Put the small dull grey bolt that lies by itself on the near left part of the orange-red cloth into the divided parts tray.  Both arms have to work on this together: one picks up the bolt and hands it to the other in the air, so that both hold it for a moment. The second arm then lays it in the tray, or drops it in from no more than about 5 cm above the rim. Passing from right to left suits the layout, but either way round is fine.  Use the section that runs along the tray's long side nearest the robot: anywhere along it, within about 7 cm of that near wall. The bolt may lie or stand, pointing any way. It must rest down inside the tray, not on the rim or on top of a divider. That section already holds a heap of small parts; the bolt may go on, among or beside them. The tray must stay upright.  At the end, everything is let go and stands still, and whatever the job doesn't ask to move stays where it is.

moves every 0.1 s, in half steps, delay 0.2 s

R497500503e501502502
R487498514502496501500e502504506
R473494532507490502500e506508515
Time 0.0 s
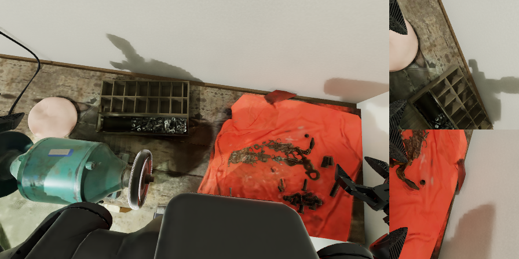C578 R623657261480557580597499525095e575638155 L376627294534582546581499442095e379607197

R459490548509484504500e508514523
R444486561512480505500e510516530
R431480573516476504500e512520536
R416474581518472504500e513522542
R401468587520468505500e515522550
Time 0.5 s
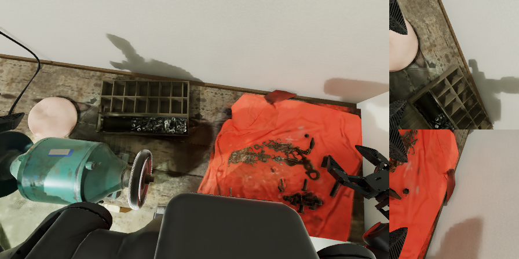C578 R613655271469551581593499536095e577640160 L376627294534582546581499442095e379607197

R387458588522464504500e518522557
R376450585524462504500e519522563
R362442581526458503500e521520569
R352436573525454501500e523518577
R342430561527452499500e524514583
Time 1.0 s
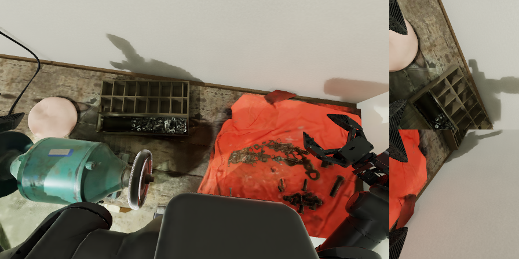C578 R589647290447536577581494559095e580645171 L376627294534582546581499442095e379607197

R336426546529448499500e523510585
R332428529528446497500e521506587
R329430511528446495500e522500589
R330436490527444493500e524494589
R334446470526444489500e524488589
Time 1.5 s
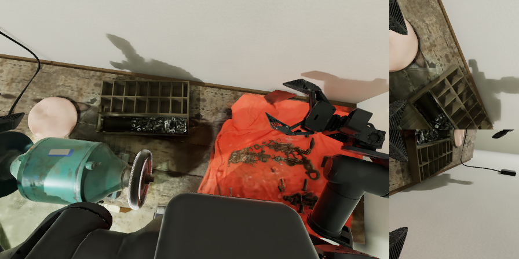C578 R550630303418521553549477584095e585648190 L376627294534582546581499442095e379607197

R342458453527444486500e523482587
R352472436525444485500e523476585
R370492423523444484500e522470583
R385506413522444482500e522466581
R403524408519446478500e523460577
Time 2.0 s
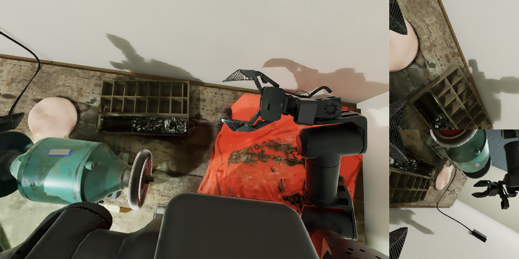C578 R505618291403522509497452588095e591644214 L376627294534582546581499442095e379607197

R423538405518448476500e522456573
R445554403516450475500e522452567
R466566406514452474500e523450562
R489576412511456472500e523446556
R507582419509460471500e524444551
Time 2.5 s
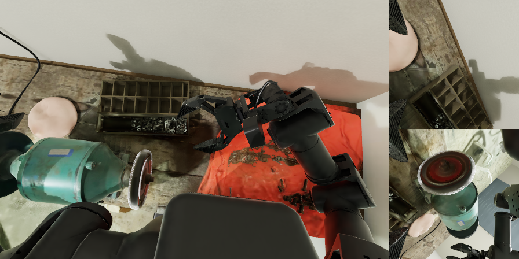C578 R484627267414541470450444566095e597634231 L376627294534582546581499442095e379607197

R526586427506462469500e523444546
R542586435504466470500e523444539
R555584444504470470500e523444533
R568580453502472470500e522444529
R576574459500474471500e521444525
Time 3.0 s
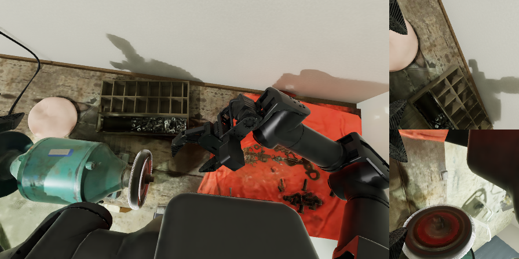C578 R489648247442562447419458540095e602621242 L376627294534582546581499442095e379607197

R582568467499478473500e522446519
R586560473498482476500e523450515
R587554479498486476500e522452511
R584546481498488476500e519456507
R581536484496490478500e516458506
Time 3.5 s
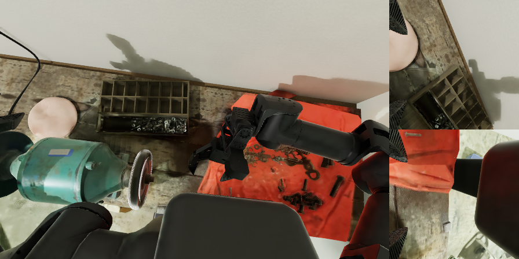C578 R508665236469571437405478522095e607609247 L376627294534582546581499442095e379607197

R575530488495492483500e516462504
R570526491496494485500e515466500
R561520494498496486500e512472499
R550514495499496488500e510476499
R540510495497498490500e508480500
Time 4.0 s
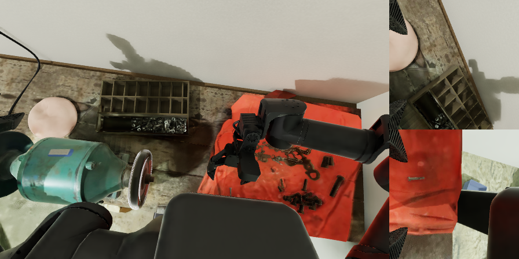C578 R527673232486572433401494514095e611600248 L376627294534582546581499442095e379607197

R530508496498500492500e506486498
R518504499e504492499
R508500500e502496499
hold
hold
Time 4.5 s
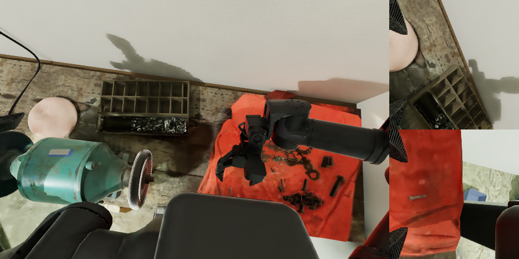C578 R534675231491572432401500513095e613596248 L376627294534582546581499442095e379607197

hold
hold
R499504498500498500460
R497506497500498500460
R497508497500500500460
R497508497498502501460
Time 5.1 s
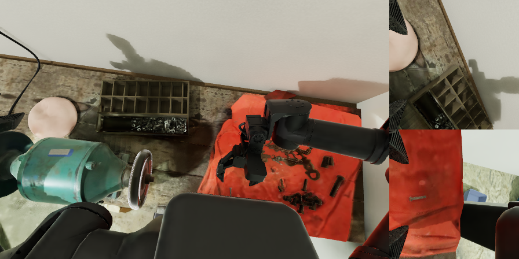C578 R535675231491572432401500512084e613596248 L376627294534582546581499442095e379607197

R498510499498500501463
R497510497500500500473
R495510497500500500485
R497506497499500498494
R497508497
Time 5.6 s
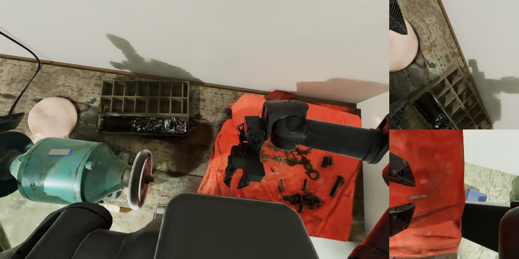C578 R534677231491572431401500512027e612597249 L376627294534582546581499442095e379607197

R497508497
R497510495
R497510497
R498508499
R498508499
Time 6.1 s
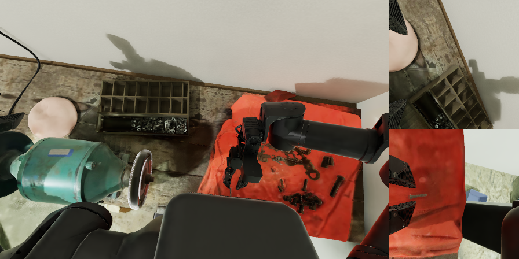C578 R533678230492572431401500512023e611598249 L376627294534582546581499442095e379607197

R497510497
R499510496
R499510496
R499508498
R499508496
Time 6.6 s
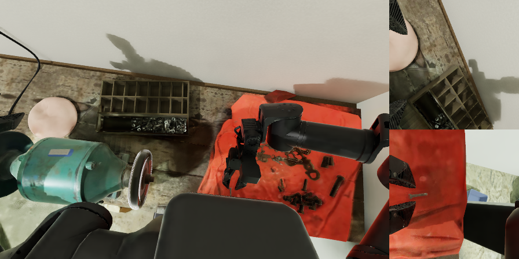C578 R533680229492572431401500512023e611599249 L376627294534582546581499442095e379607197

R497510497
R499510496
R499510496
R499508498
R499508498
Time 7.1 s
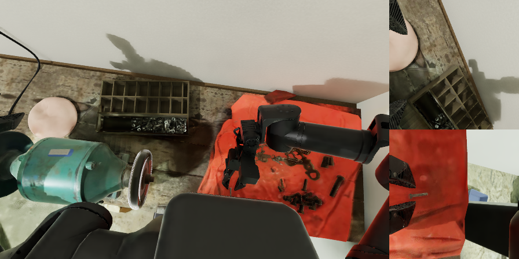C578 R533682229492572431401500512023e610600249 L376627294534582546581499442095e379607197

R499510498
R500500500
R500500500
R500500500
hold
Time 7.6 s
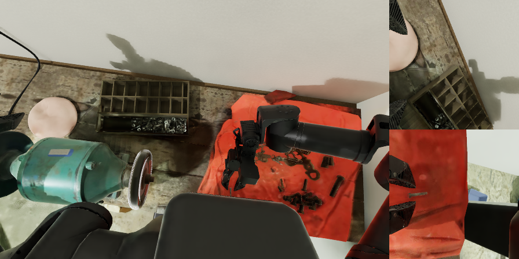C578 R532682228492572431401500512023e610600249 L376627294534582546581499442095e379607197

hold
R502502499501498502477 L500500500500500500460
R502502499501498502477 L500500500500500500460
R501502502500500500485 L500500500500500500460
R501504502499502498494 L500500500500500500460e498488492
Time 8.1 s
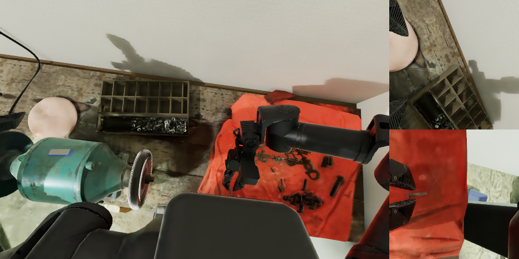C578 R533682228492572431401500512016e610600249 L376627294534582546581499442091e379607197

R501504502499502498494 L500500500500500500469e498488492
R501504502500500500494 L498500499498500501479
R501504502 L498500501500500500490
R501504502
R501504502
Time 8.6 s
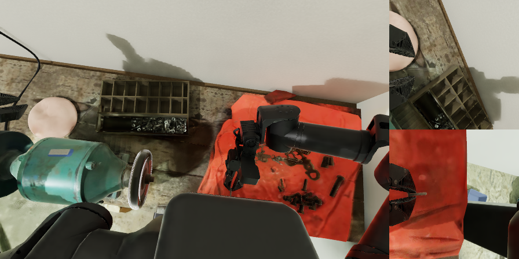C578 R533682228492572431401499511007e610600249 L376627294534582546581499442032e379606196

R501504502
R499486504502512499494
R498468507502524501494
R495448520502532506494
R493438535503536510494
R492440548505538509494
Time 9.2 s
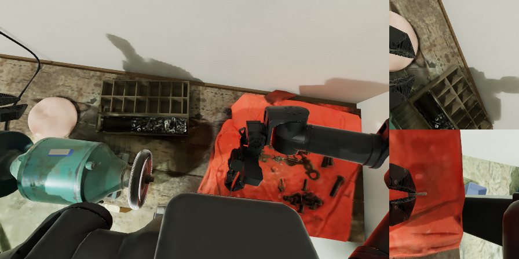C578 R532678229484572432403499522007e615597245 L376627294534582546581499442029e379606196

R492444554505538509494
R490448556505538509494
R491448558505538509494
R490448556505538509494
R491448558505538509494
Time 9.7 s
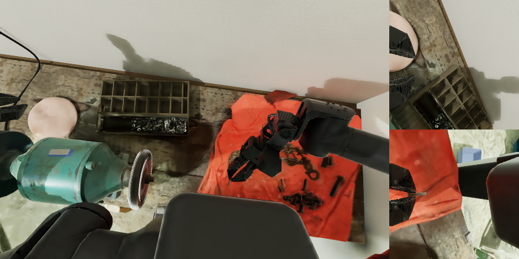C578 R529663240456570444416490553007e625590233 L376627294534582546581499442029e379606196

R490448556505538509494
R490448556505538509494
R492446556505538509494
R492446556505538509494
R492446556505538509494
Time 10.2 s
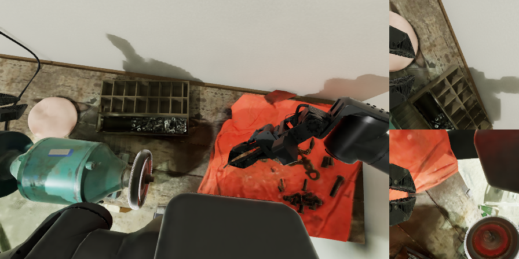C578 R526650254434567465440483578007e630584222 L376627294534582546581499442029e379606196

R492446554503536510494
R492446554503536510494
R492446556505538509494
R492446554505538509494
R492446554505536509494
